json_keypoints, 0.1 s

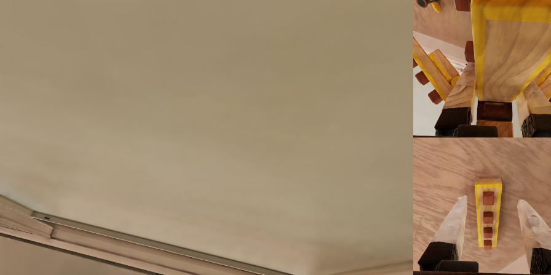R 241 -282 55, 1 0 -100, 90 44 1, 48. L 173 65 208, 31 -7 -95, -24 96 -15, 31. Camera 521 97 952, -45 -9 -89, -19 98 0
{"right": {"points": [239.3, -282.5, 174.6, 210.2, -296.9, 54.2, 270.9, -267.0, 55.0]}, "left": {"points": [135.9, 73.2, 322.1, 166.7, 89.7, 204.4, 178.9, 40.5, 211.9]}}

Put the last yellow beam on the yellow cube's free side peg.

{"right": {"points": [238.1, -284.6, 173.2, 208.3, -299.8, 53.0, 269.3, -269.8, 53.3]}, "left": {"points": [135.9, 73.3, 322.0, 170.3, 75.0, 206.7, 175.1, 55.8, 209.5]}}
